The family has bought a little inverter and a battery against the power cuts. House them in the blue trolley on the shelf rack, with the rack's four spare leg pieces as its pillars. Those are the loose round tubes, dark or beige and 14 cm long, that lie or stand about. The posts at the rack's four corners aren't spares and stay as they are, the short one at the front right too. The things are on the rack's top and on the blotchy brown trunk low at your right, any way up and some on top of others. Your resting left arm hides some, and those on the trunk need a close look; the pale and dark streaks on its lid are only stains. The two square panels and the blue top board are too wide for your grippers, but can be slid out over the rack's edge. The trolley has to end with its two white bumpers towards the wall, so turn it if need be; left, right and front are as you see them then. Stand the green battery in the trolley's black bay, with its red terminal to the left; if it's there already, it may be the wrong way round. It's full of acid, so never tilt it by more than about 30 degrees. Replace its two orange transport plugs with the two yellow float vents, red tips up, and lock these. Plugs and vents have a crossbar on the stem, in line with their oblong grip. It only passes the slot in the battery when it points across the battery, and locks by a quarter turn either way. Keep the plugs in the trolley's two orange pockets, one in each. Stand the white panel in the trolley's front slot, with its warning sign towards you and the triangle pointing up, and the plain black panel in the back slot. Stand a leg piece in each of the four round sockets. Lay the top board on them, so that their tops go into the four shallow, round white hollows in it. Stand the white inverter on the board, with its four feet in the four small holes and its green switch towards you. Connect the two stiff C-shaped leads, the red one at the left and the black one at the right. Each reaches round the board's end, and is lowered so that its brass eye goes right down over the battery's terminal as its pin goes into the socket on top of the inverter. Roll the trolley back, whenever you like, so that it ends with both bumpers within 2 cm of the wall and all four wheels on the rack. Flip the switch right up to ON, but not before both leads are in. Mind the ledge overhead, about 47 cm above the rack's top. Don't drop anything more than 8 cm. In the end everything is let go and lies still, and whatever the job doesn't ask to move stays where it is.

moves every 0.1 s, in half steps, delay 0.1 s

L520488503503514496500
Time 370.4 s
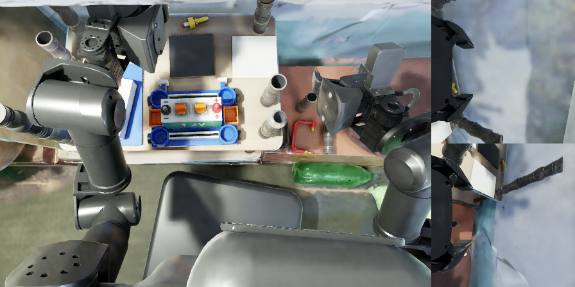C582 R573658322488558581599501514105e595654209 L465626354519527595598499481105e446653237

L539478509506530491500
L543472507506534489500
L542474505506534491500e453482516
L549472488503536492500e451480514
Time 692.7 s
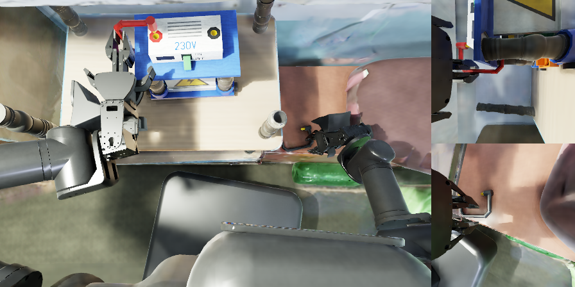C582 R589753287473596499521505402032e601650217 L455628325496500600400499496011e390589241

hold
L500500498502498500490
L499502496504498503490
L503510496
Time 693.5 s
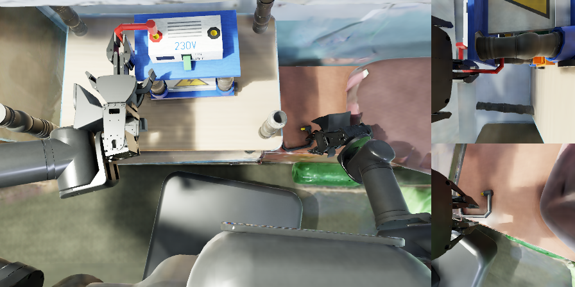C582 R589753287473596499521505402032e601650217 L454631325495498600400498495011e391590243

L502514500
L502514500
L502514498
L502510498
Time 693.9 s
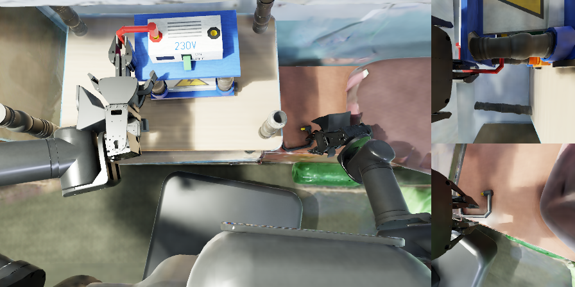C582 R589753287473596499521505402032e601650217 L454633325495498600400498495010e392591244

L502504498
hold
hold
L502506498
L502510498
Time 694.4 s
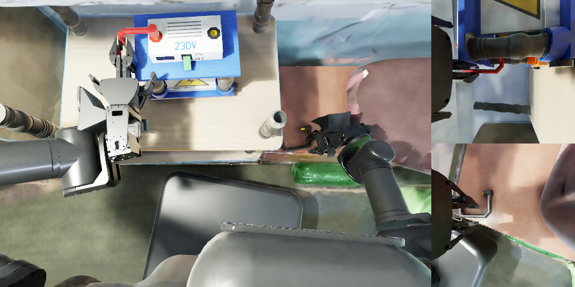C582 R589753287473596499521505402032e601650217 L454634325495498600400498495010e392592245

L502512500
L502512500
L500506500
L500506498
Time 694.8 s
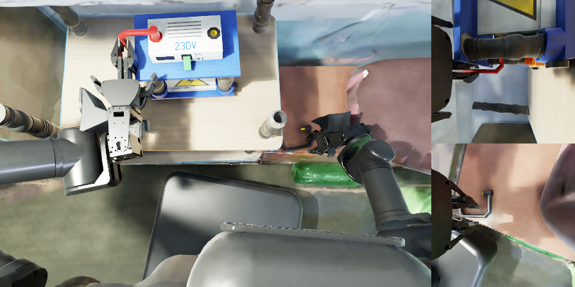C582 R589753287473596499521505402032e601650218 L454635325495497600400499495010e393593246

L500504498
L500504498
L500506498
L500506498
L500504498
L500504500
L500504500
L500504500
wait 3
R496518497 L500502500500500500522
R493534495500502502500 L500500500500500500522
R489538492 L502496500500500500518
R488534496 L502492502502500500506
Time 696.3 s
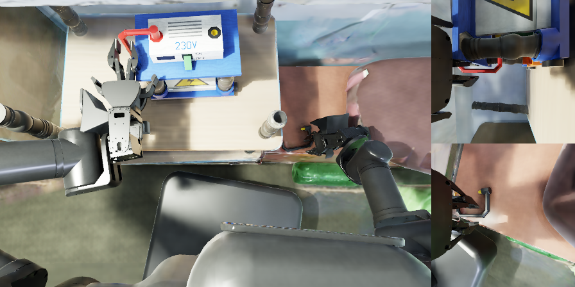C582 R588758286473596500520506402032e600650220 L454637324495499600400497495029e393593246

R494518501 L502490502
R496506499 L502490502
L502482486
L503478472
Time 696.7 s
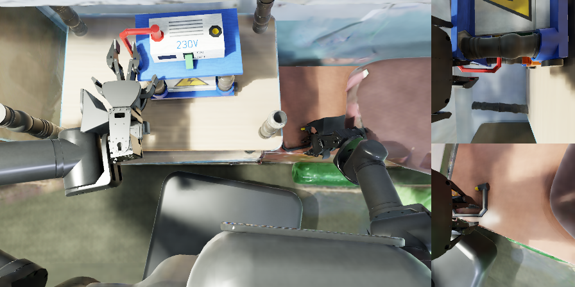C582 R587760286472596500520505402032e598650223 L454635324495498600400497495030e392593245

L501482470
L499488484
L498490486
L498488486
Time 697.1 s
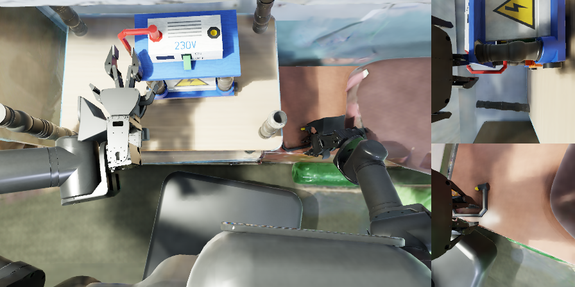C582 R587760286473596500520505402032e598650223 L455633319496498600400497496031e390592242

L498490486
L498490486
L498490486
L498490488
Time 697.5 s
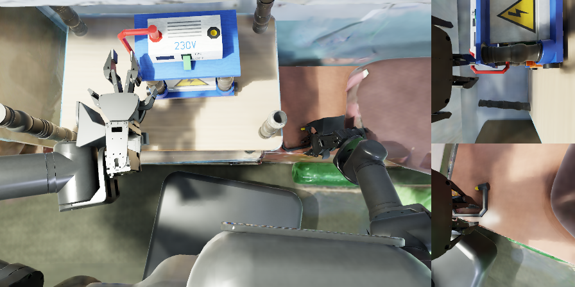C582 R587761286473596499520505402032e598650223 L455632316496498600400498496031e389592240

L500490490
R500500502500500500468 L499494494
R500500502500500500468 L498496498
R500498500500500500480 L496496499
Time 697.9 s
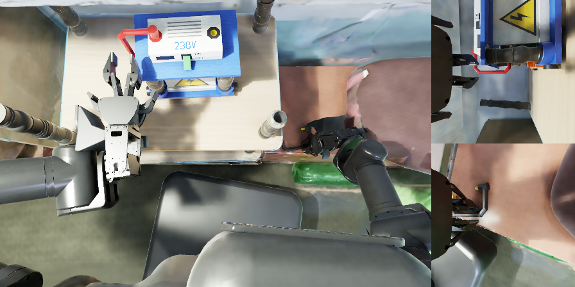C582 R587761286473596499520505402010e598650223 L455631314496498600400498496031e389592238

R500500500500500500491 L496496499
R500500500500500500491 L498498502
R502500500500500500491
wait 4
R500474500
R500448500
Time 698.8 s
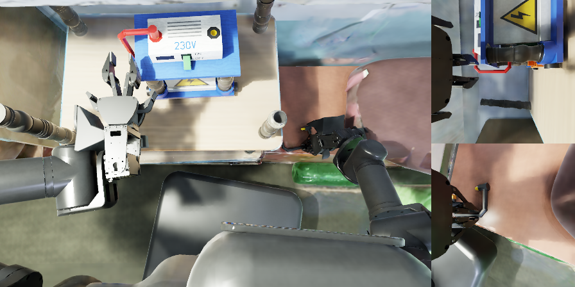C582 R587759286473596499521504402010e599650220 L455631314495498600400498495031e389592238

R497422504513492494491
R497412504523482486491
R496406501527478482491
R496404501527478482491
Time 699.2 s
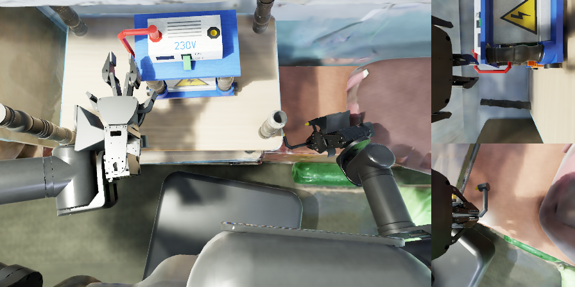C582 R587742288480598509531515406010e605649207 L455631314495498600400498495031e389592238

R497400504527478482491
R497396506527478482491
R499392508528478480491e521480447
R499388508528478480491e520480451
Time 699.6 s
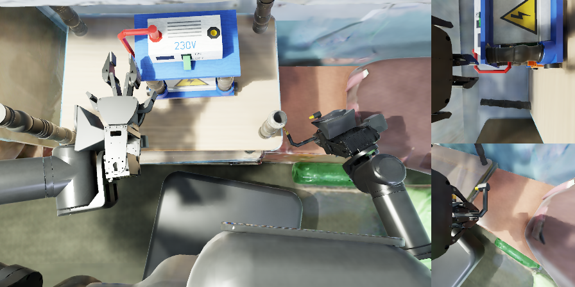C582 R587721290491596526548527416010e612645195 L455631314495498600400498495031e389592238

R498382510527478482491
R502380511528478480491
R504378513528480480491
R502378511528482480491
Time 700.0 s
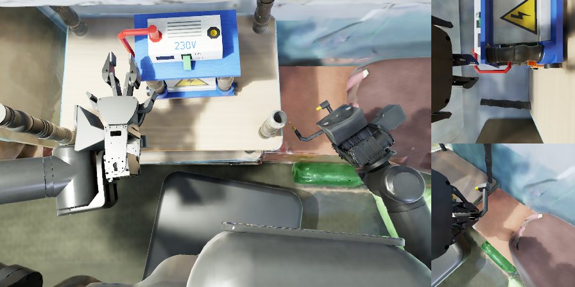C582 R587698293498590543564534431010e618640188 L455631314495498600400498495031e389592238

R504378513526482480491
R504378513525482482491
R504376515525482482491e522474491
R501376516526482480491e519478495
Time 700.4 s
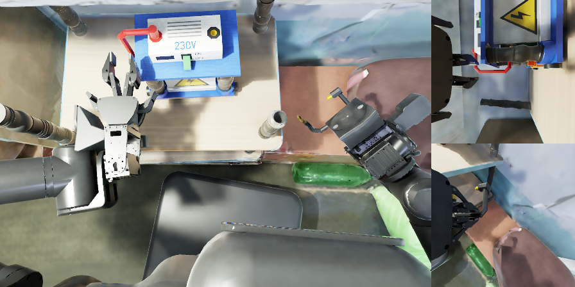C582 R587674295503581559576536446010e624633186 L455631314495498600400498495031e389592238

R496374522528482480491
R490374523530482479491
R477380527530482479491
R466386531530480479491
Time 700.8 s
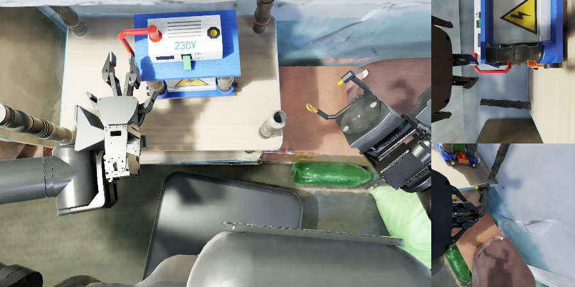C582 R585650300505568573587533463010e628629190 L455631314495498600400498495031e389592238

R451396538530478479491
R436408540528478476491
R431434539523482482491e491518580
R429452535521484485491e478528573
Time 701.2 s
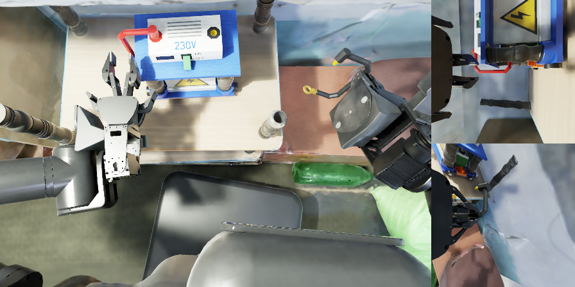C582 R575633307504552585595524481010e630628201 L455631314495498600400498495031e389592238

R432464533516486489491
R454476523511492494491
R453484525511492494491
R442490529512492490491
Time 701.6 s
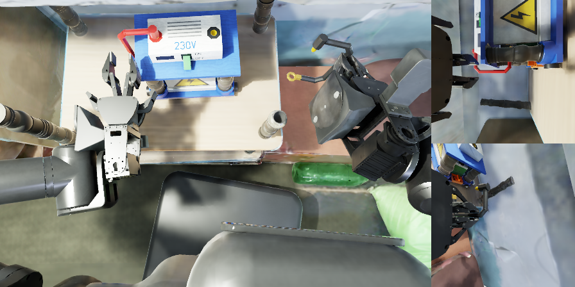C582 R564628313501544590598518490010e625633213 L455631314495498600400498495031e389592238

R430490531512490488491
R448490522509492493491
R449492524509492493491
R442492531512492490491
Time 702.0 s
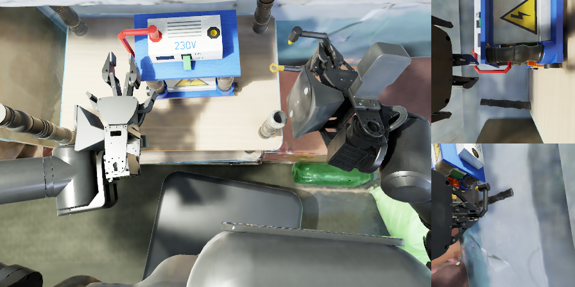C582 R553627318499537593599511497010e618638222 L455631314495498600400498495031e389592238

R429494535514490490491
R447494524509492493491e457522529
R451502524510494491491e455522525
R446502533514496490491
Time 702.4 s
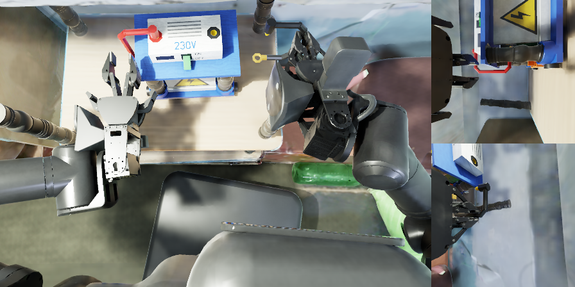C582 R543626324496529596600504502010e610641229 L455631314495498600400498495031e389592238

R446506530510496491491
R447504515505496497491
R448500506
R447502499
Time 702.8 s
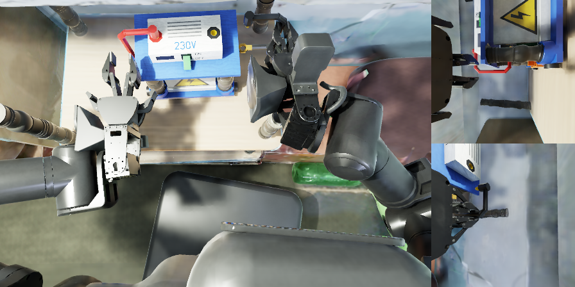C582 R532627328495525597600500505010e603644234 L455631314495498600400498495031e389592238

R456500499
R464500498
R480498501e471512501
R482500499e474512500
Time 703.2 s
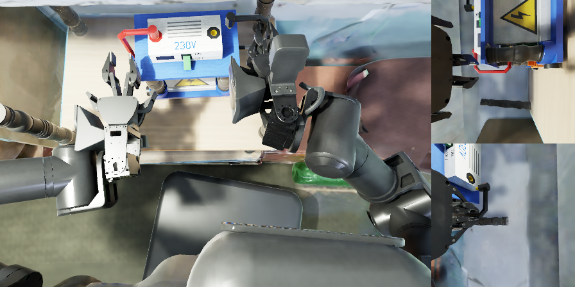C582 R525627328495524597600500505010e596645236 L455631314495498600400498495031e389592238

R484500499
R484502499
R484500499
R486500500
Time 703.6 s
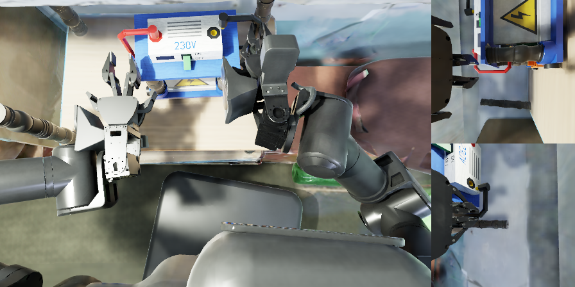C582 R522627328495525597600501505010e592647236 L455631314495498600400498495031e389592238

R484500499
R488500500
R492498499
hold
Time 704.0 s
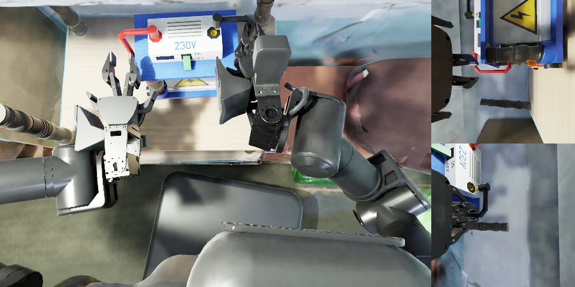C582 R520628327495525597600501505010e591647237 L455631314495498600400498495031e389592238

hold
hold
R494500501502500500491
R488502502504498503491
R488510502
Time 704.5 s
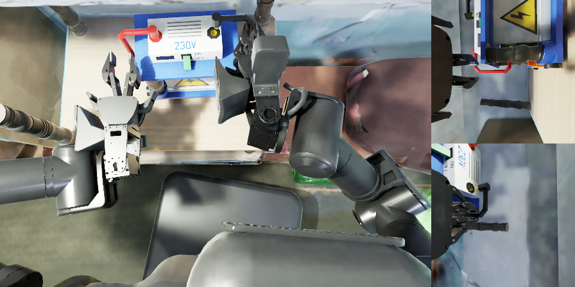C582 R519627328494523597600501505010e590647237 L455631314495498600400498495031e389592238

R496518499
R500522498
R500520498
R500518500
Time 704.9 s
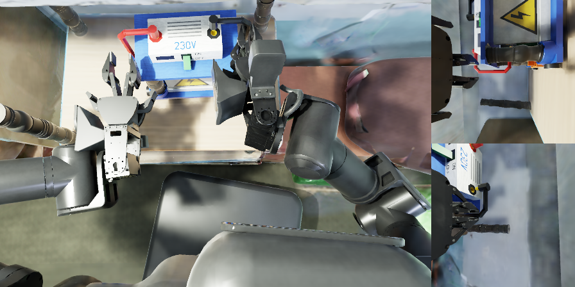C582 R518630328494523597600502506010e591647236 L455631314495498600400498495031e389592238

R500518500
R502518500
R500518498
R502512498
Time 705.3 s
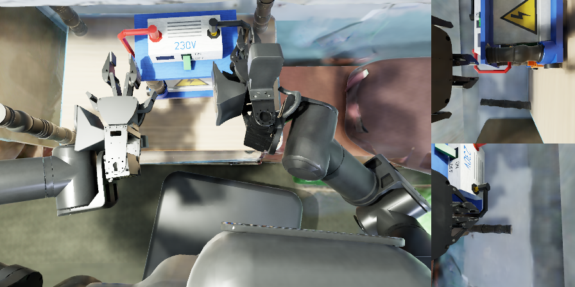C582 R518633328494523597600502506010e591648235 L455631314495498600400498495031e389592238

R500508498
hold
hold
R500506500
R500510500
